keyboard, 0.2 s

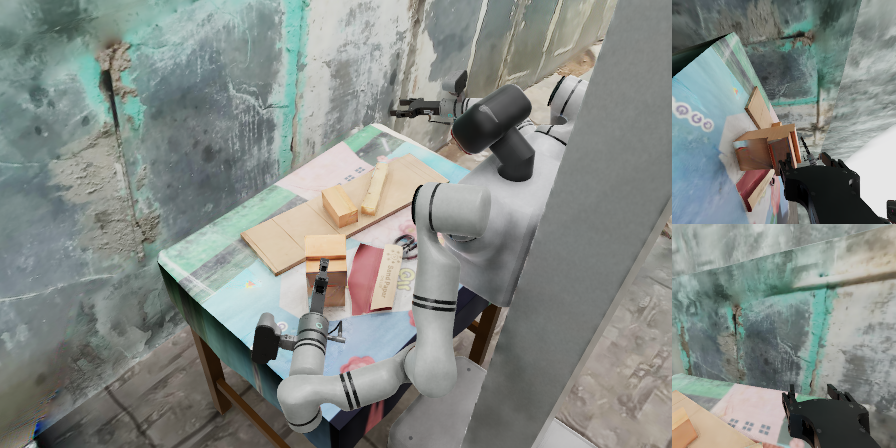R 191 855 1412, -85 27 46, 48 2 87, 64. L -30 849 741, 8 15 99, 19 -97 14, 63. Camera 1040, 0 69 73, 100 0 0

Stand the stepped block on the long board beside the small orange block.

L> d1 f11 w1 i2 l2
